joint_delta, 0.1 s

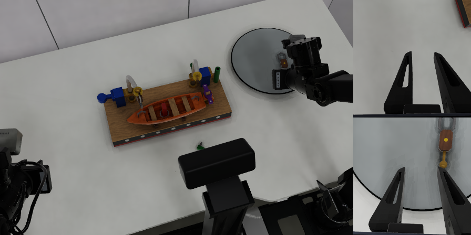R joints 5 95 -41 -6 -6 11, 353 -324 54, 67 -5 -74, -12 -99 -5, 38. L joints -6 63 -57 38 -6 6, 224 303 185, 69 -17 -71, -23 -97 0, 29. Camera -105 101 902, 43 -13 -89, -28 -96 0

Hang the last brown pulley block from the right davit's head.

R476513483504496505501 L500500500500500500501
